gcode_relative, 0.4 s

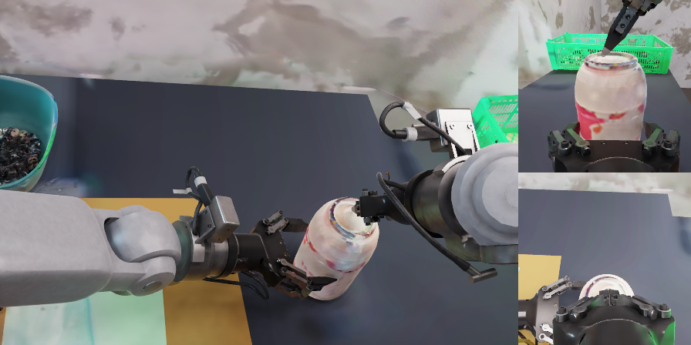R 415 -115 171, 53 7 -85, 10 -99 -2, 0. L 405 -99 70, 17 -93 -34, -98 -18 0, 85. Camera -12 204 780, 61 -24 -76, -13 -97 20

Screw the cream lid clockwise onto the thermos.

T1 G91 G1 X0.5 Y0.7 Z-1.0 A0.0 B-0.2 C-15.2 S0.0
T2 G91 G1 X0.0 Y0.0 Z0.0 A0.0 B0.0 C0.0 S44.2
